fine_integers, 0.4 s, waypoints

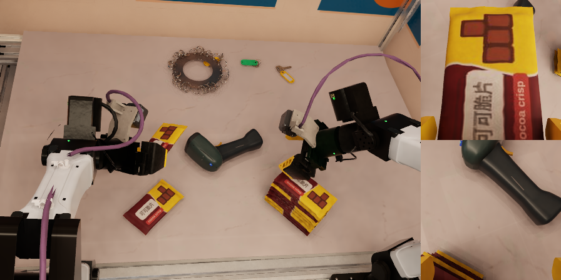R 273 -129 133, 32 56 -76, 93 -35 13, 71. L 265 172 140, 40 -72 -57, -52 -69 50, 66. Camera -239 205 887, 58 -18 -80, -10 -98 14
27251,-12875,13335,-21941,-15853,-9048,7107,26531,17217,13954,22521,-4561,7748,6555

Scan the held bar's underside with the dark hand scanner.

33408,-7516,11877,-16865,-21872,-5888,7098,32440,15193,21518,18540,-1511,5065,2362
